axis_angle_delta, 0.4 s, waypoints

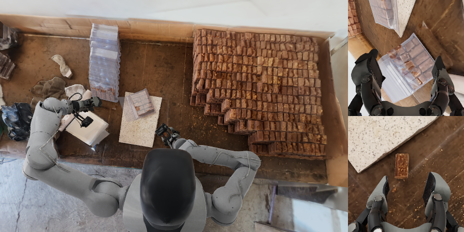R 325 36 65, 43 48 -76, 76 -65 1, 62. L 446 448 141, 31 -62 -72, -32 65 -69, 86. Camera 143 -26 1290, 23 2 -97, 8 -100 0

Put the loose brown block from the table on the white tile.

right position: -0.7 0.8 -0.8; rotation: -0.07 0.08 0.99 1.3; gripper: 6.2
left position: 0.1 0.0 -0.1; rotation: -0.84 0.47 -0.26 0.2; gripper: 8.6
